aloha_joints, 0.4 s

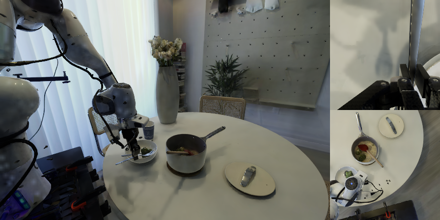R joints 60 28 -42 -150 71 164 -44, 396 15 90, 6 -3 -100, 9 100 -3, 9. Camera 158 -586 559, 53 77 -35, 82 -58 -2
[1.040, 0.488, -0.734, -2.618, 1.246, 2.854, -0.770, 0.11]

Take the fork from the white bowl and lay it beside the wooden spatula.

[0.810, 0.561, -0.582, -2.571, 1.638, 2.887, -1.190, 0.00]
